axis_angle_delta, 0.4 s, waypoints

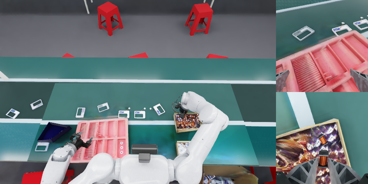R 451 -312 106, 0 -1 -100, 95 -30 0, 12. L 248 399 177, 74 -31 -60, -39 -92 -1, 83. Camera -97 19 1319, 53 2 -85, 2 -100 -1

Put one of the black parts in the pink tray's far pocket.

right position: 0.1 0.5 0.3; rotation: 0.76 0.15 0.63 0.5; gripper: 0.1
